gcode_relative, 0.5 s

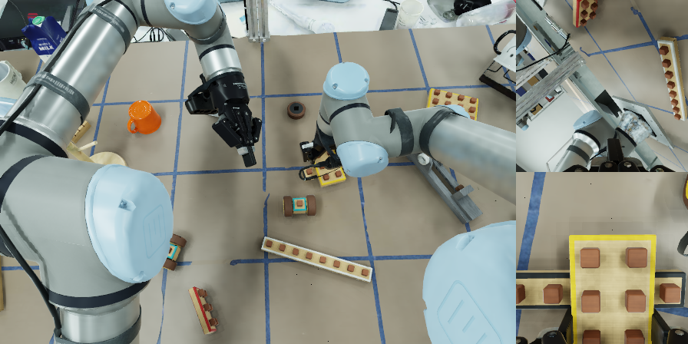R 566 -160 24, 0 0 -100, -23 97 0, 64. L 469 21 225, -90 -26 -35, 44 -57 -70, 0. Camera 177 -20 802, 42 4 -91, -2 -100 -5

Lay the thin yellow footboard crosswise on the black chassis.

T1 G91 G1 X0.4 Y0.8 Z37.1 A0.0 B0.0 C0.0 S23.6
T2 G91 G1 X0.0 Y0.0 Z0.0 A0.0 B0.0 C0.0 S0.3
